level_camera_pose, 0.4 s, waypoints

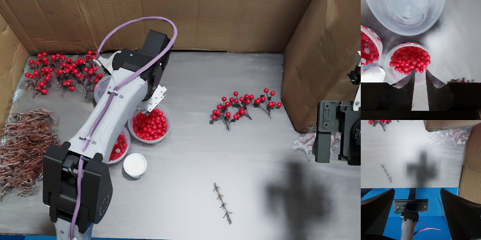R 299 575 202, 3 88 48, 100 -2 -3, 87. L -68 787 387, -18 95 27, 64 -10 76, 20. Camera 883, 2 91 41, 100 -2 0
R575644301503588548600498497087 L483697347482595527564490576020

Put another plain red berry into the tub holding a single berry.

L484694345481593530561488578020
